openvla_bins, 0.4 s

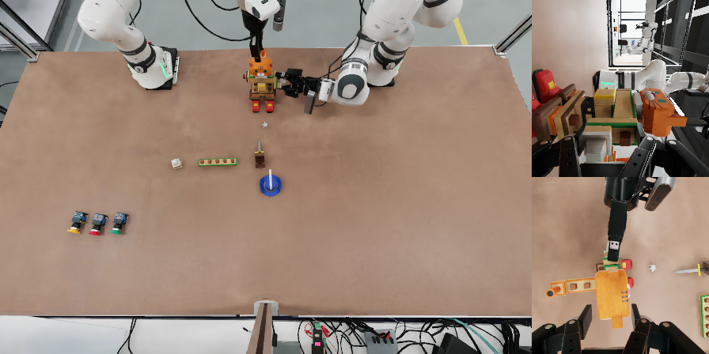R -26 -439 854, 6 36 93, -10 93 -35, 54. L 45 -391 972, -97 -23 11, -3 -32 -95, 63. Camera 928, -2 -33 -94

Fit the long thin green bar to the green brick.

112 143 117 133 152 180 152 128 128 128 128 128 128 66
